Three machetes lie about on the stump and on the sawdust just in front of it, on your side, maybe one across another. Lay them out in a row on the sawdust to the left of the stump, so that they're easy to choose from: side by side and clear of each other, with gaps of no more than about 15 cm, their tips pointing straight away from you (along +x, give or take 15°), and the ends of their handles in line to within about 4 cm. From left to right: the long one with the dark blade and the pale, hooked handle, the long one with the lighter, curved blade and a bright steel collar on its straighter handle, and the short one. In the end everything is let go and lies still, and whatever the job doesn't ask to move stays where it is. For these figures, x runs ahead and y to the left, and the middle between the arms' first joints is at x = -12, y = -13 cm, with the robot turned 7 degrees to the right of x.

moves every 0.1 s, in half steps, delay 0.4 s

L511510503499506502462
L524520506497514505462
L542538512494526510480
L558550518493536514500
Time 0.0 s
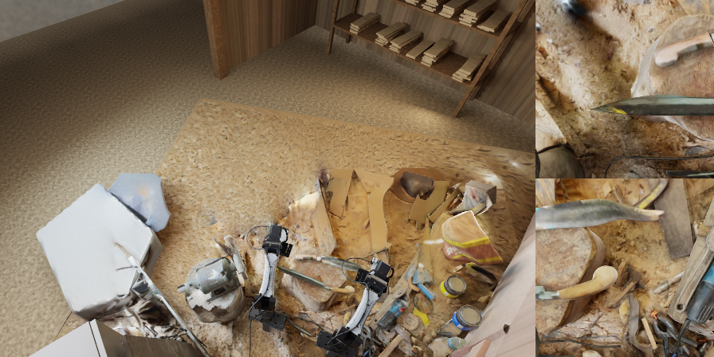C553 R627883390519588543592499461098 L518884431519589541593498463090

L542538518497528511500
L543538522499530511500
L547540521501532512500
L546536519501530510500
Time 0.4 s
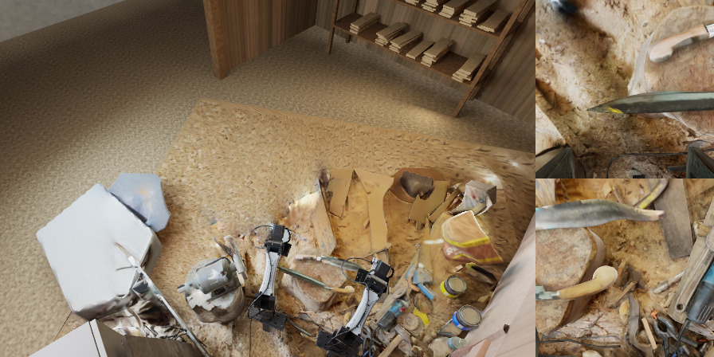C553 R627883390519588543592499461098 L523889432520591536588499453061

L554544519497534513500
L555546523497538513500
L544540520499532513500
L551542520497536513500
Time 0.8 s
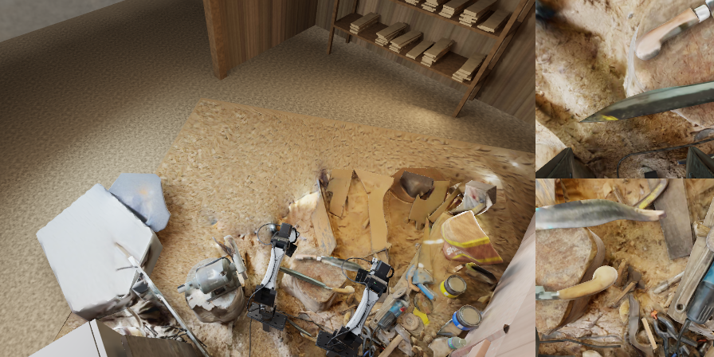C553 R627883390519588543592499461098 L531896434520593530579503439061

L554544519497538513500
L548536519499532511500
L555536521499536511500
L558530524501538510500
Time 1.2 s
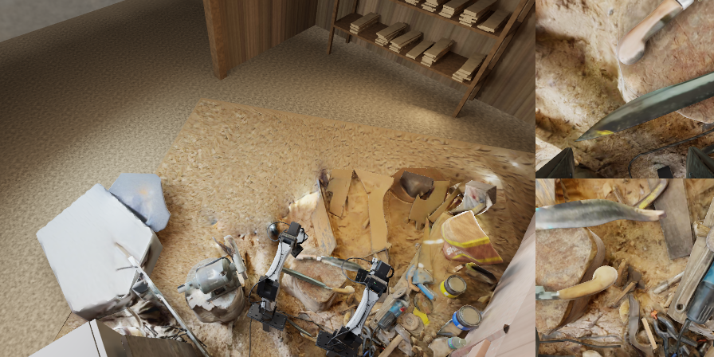C553 R627883390519588543592499461098 L540904436518596522566505425061

L550522525502532508500
L553532522499536511500
L557538521497538511500
L551528520498534509500
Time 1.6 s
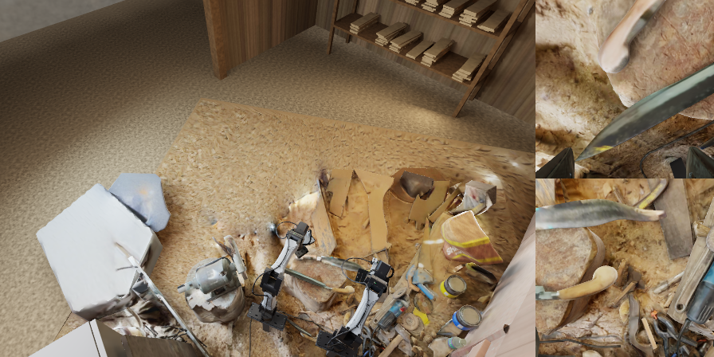C553 R627883390519588543592499461098 L548912438515598515551506414061

L551538516497536511500
L553538515495540514500
L547530515497534511500
L548538510493536514500
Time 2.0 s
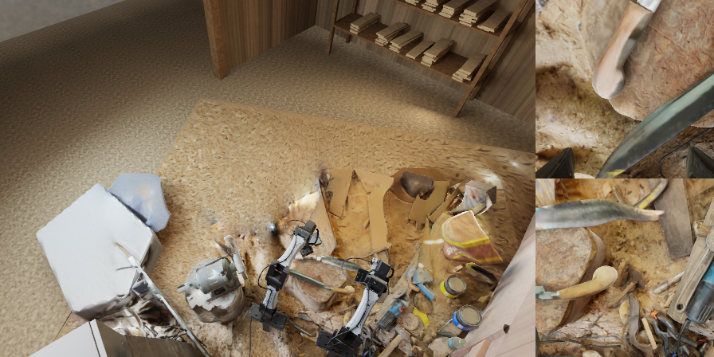C553 R627883390519588543592499461098 L557919441512599510535505407061

L548544509491540515500
L541534508493534512500
L543544506491536515500
L540544502490536517500
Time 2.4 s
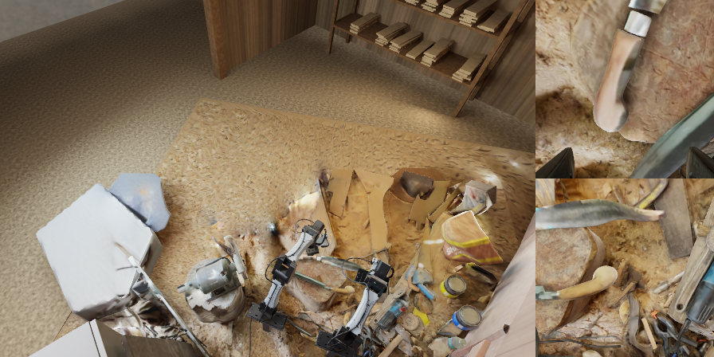C553 R627883390519588543592499461098 L564925444509599507520506402061

L536536503491532515500
L521542495491526513500
L505540488490518511500
L502534491492514508500
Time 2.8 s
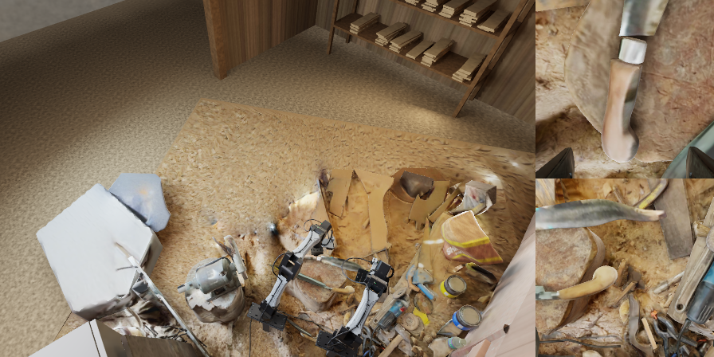C553 R627883390519588543592499461098 L573931448504600505503505400061

L503534495494512508500
L503530497496510507500
L502526500497506505500
L502520500
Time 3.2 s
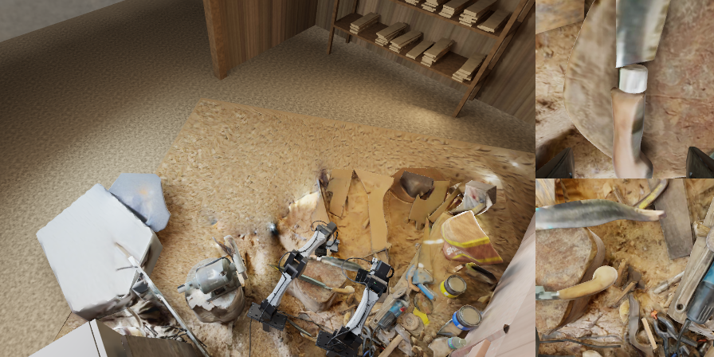C553 R627883390519588543592499461098 L577937448501600502492502400061

L501522498
L499528494495504503500
L496532491495504503500
L496528491495504503500
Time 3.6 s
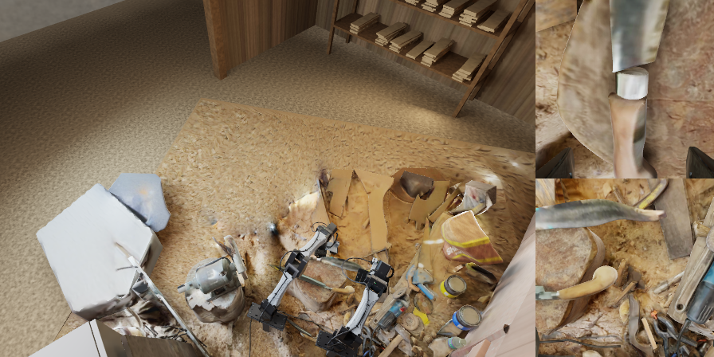C553 R627883390519588543592499461098 L577941448499600502490502401061

L496522491495502503500
L498510492
L498508492
L496510491495502503500
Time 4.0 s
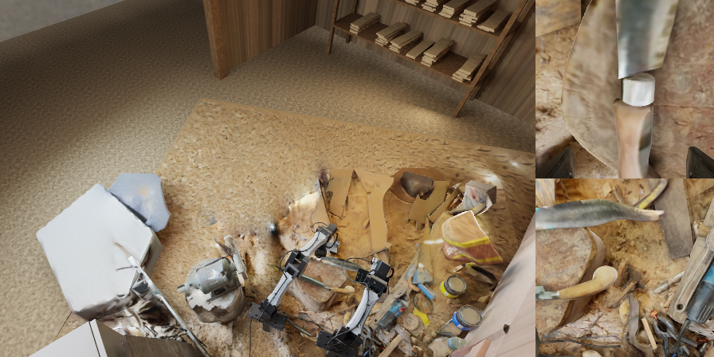C553 R627883390519588543592499461098 L577944448499600502489501401061

L496510491495502503500
L495510489495502503500
L495510489495502503500
L495510489495502503500
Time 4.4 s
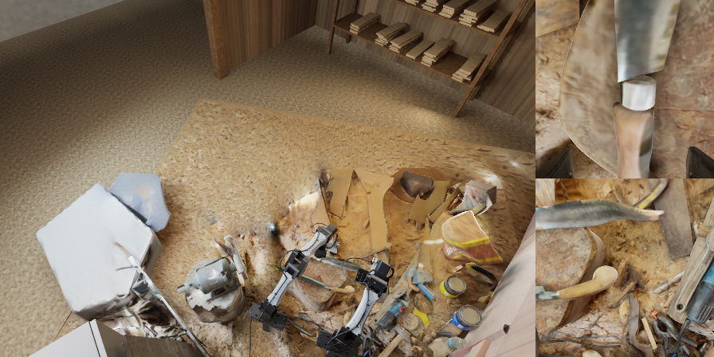C553 R627883390519588543592499461098 L578944449500600502489502401061

L495508489495502503500
L495506489495502503500
L495506489495502503500
L495508489495502503500
L495506489495502503500
L495522489495502503500
L497538488495502503500
L497554486495502503500
L501556489
L504552493
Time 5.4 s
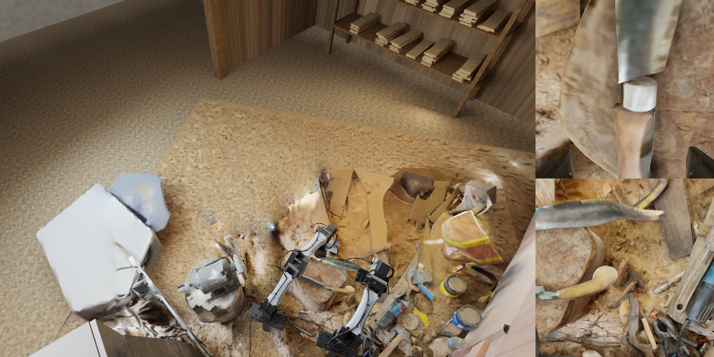C553 R627883390519588543592499461098 L577945449500600502489502401061

L505536497
L503536495
L500538492495500503500
L497540488493500504500
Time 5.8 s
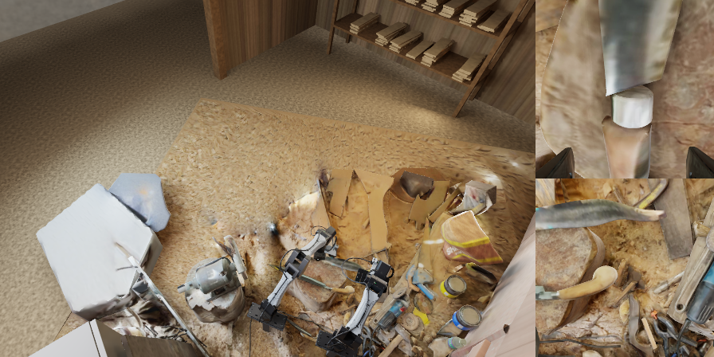C553 R627883390519588543592499461098 L577952448499600502488502401061

L497540488493500504500
L495538487493502504500
L495536489493502504500
L495536489493502504500
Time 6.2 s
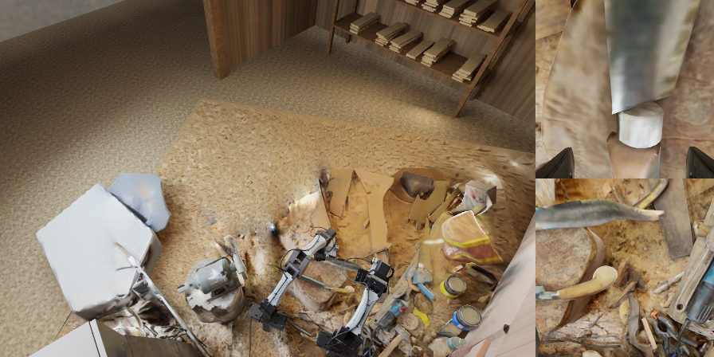C553 R627883390519588543592499461098 L578955448500600502488502401061

L497532488493500504500
L495526487493500504500
L495520487493500504500
L494518485493502504500
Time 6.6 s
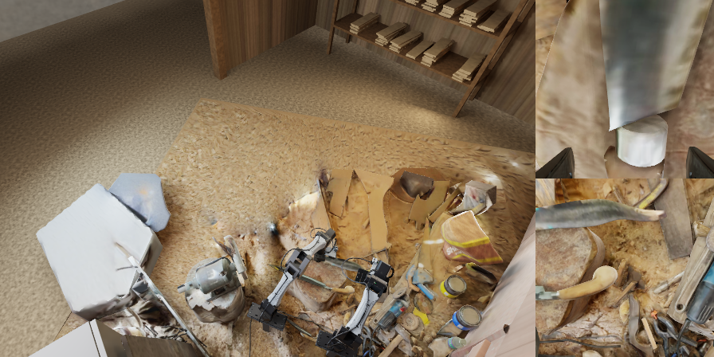C553 R627883390519588543592499461098 L578957449500600503488503401061

L494518485493502504500
L492518485493500506500
L494516485493500504500
L494516485493500504500
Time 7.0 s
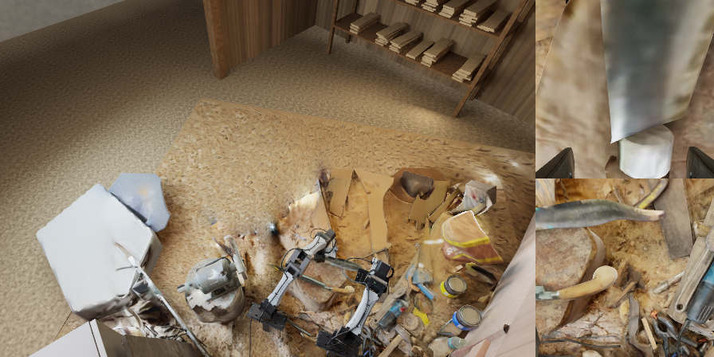C553 R627883390519588543592499461098 L578959449500600503488503401061

L492516485493502504500
L494514485493502504500
L495514487493500504500
L495512487493500504500
L495512487493500504500
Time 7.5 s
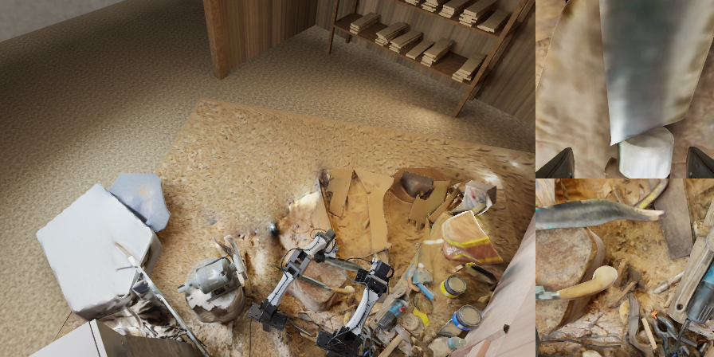C553 R627883390519588543592499461098 L578959449500600503488503401061

L495514487493502504500
L495514487493502504500
L495512487493500504500
L495512487493500504500
L495512487493500504500
L495514487493500504500
L495512487493502504500
L495512487493502504500
L495510487495500503500
L495510487495500503500
L495510487495500503500
L495510489495500503500
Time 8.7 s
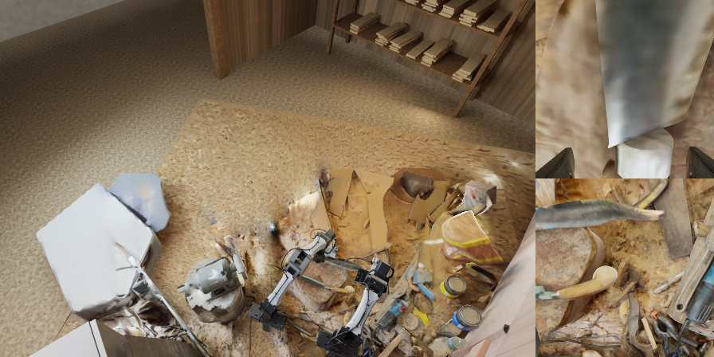C553 R627883390519588543592499461098 L578960448500600502488502401061

L495510489495500503500
L495508489495500503500
L493508489495500503500
L494508491495500503500
L494510491495500503500
L493508489495500503500
L494508491495500503500
L494510491495500503500
L494510491495500503500
L493508489495500503500
L493508489495500503500
L493510489495500503500
L494508491495500503500
L494508491495500503500
L494508491495500503500
L494508491495500503460
L494508491495500503460
L496508491495500503460
L496506493497500503467
L496506493497500503467
L496506493497500503467
L496488493
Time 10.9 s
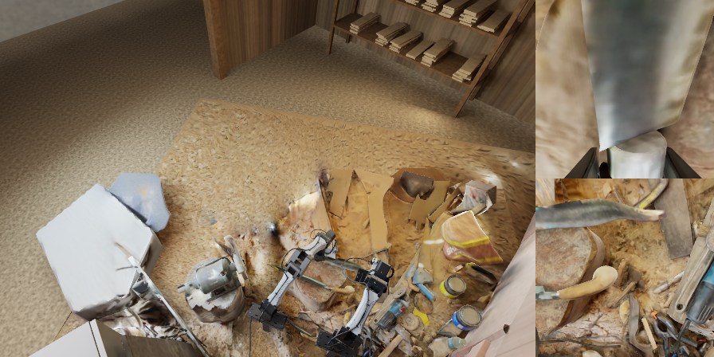C553 R627883390519588543592499461098 L578960448499600501488501401035

L496470493
L492436494
L491402496499496502490
L472388505502482500490
L456388513505468497490
L437406512505458497490
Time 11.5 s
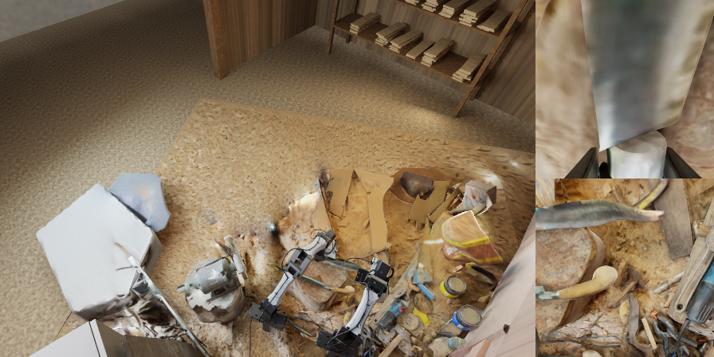C553 R627883390519588543592499461098 L577958446497600498488498401035

L424406517509450494490
L422410518513446493490
L432416517514448490490
L459426517514462490490
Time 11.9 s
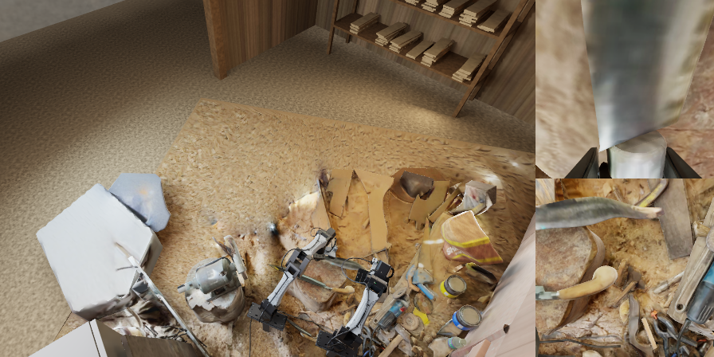C553 R627883390519588543592499461098 L571952446494600494500494400035

L470432520516468490490
L474436519516470490490
L471436516514472490490
L480436518516478490490
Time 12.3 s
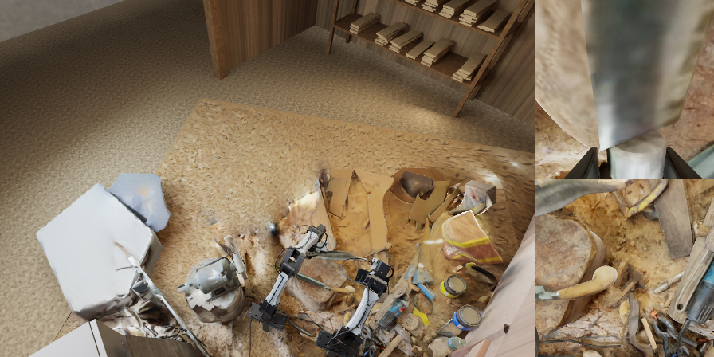C553 R627883390519588543592499461098 L560948447493599493522494403035

L484434519516480490490
L487436516516484490490
L485438514516484490490
L483438515516484492490
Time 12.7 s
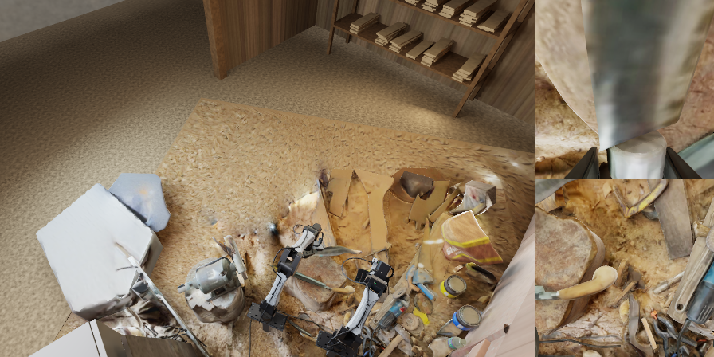C553 R627883390519588543592499461098 L556947448493599492534495406035

L484438517516482492490
L484438519516484490490
L487440516516486492490
L491442515516490492490
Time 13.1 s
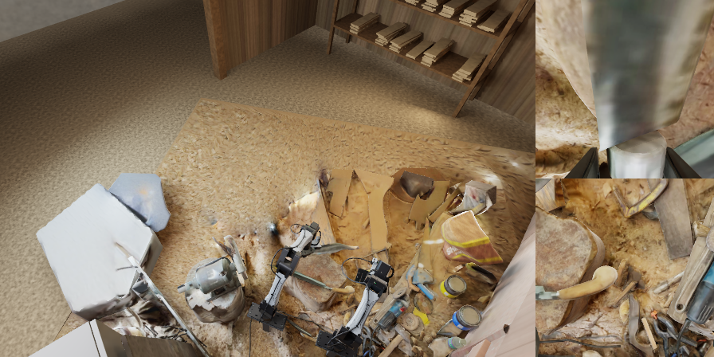C553 R627883390519588543592499461098 L554946448494599492539495408035

L497442513516492492490
L500444515516494490490
L500444515516496490490
L500444515516496490490
